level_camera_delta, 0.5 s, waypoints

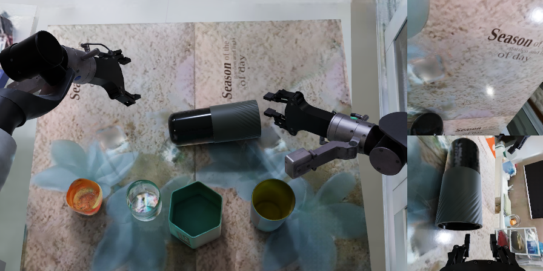R 137 1002 474, -78 38 51, -9 -86 50, 31. L -147 964 514, 45 85 29, -27 -19 94, 70. Camera 1077, 0 93 38, 100 0 0

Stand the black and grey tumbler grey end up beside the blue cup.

R461508508500500500501 L500500500500500500501
